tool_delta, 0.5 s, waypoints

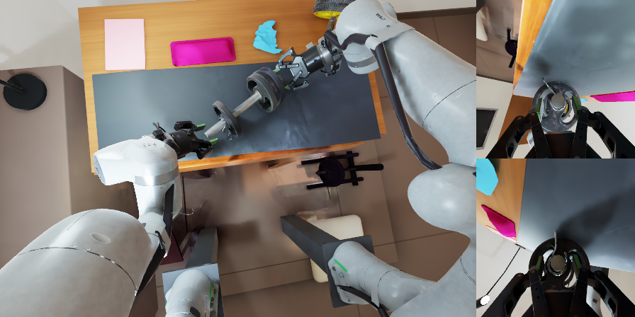R 195 667 349, -70 68 -21, 60 39 -70, 61. L -56 659 141, 61 70 38, -64 14 76, 63. Camera 737, 7 99 8, 100 -7 0

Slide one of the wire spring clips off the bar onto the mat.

R486503505501501500501 L469497537527500473499
